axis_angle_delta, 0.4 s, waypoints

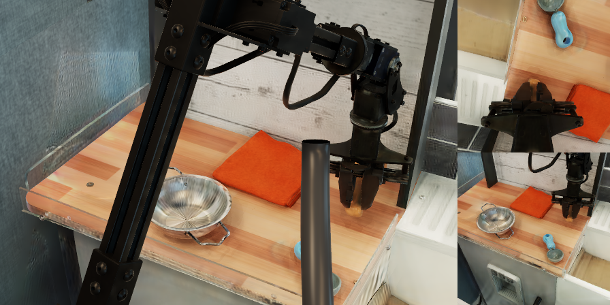R 384 -38 36, 0 1 -100, -32 95 1, 10. Camera -228 -257 524, 70 44 -56, 53 -85 0

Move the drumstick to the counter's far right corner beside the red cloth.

position: -0.2 0.0 -1.9; rotation: -0.11 0.91 0.40 1.0; gripper: 3.6
